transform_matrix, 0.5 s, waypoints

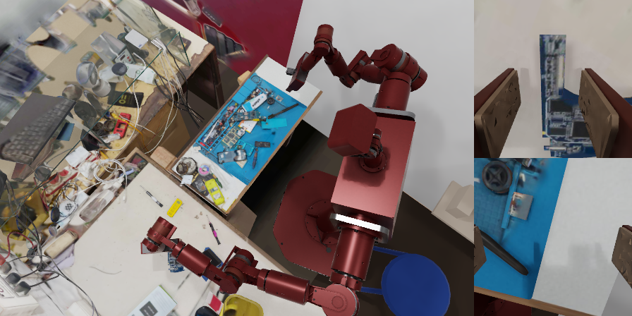R 333 -425 111, 24 0 -97, -2 -100 -1, 74. L 582 427 38, 1 0 -100, -90 -44 0, 34. Camera 298 379 1438, 10 -28 -96, -94 -35 0
right matrix: 0.969 -0.024 0.244 0.333 -0.025 -1.000 0.001 -0.425 0.244 -0.007 -0.970 0.111; gripper: 0.074
left matrix: 0.440 -0.898 0.005 0.582 -0.898 -0.440 -0.005 0.427 0.006 -0.003 -1.000 0.038; gripper: 0.034

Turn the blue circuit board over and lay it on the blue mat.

right matrix: 0.970 -0.025 0.243 0.331 -0.025 -1.000 0.000 -0.423 0.243 -0.006 -0.970 0.110
left matrix: 0.436 -0.900 0.003 0.582 -0.900 -0.436 -0.003 0.426 0.004 -0.001 -1.000 0.013
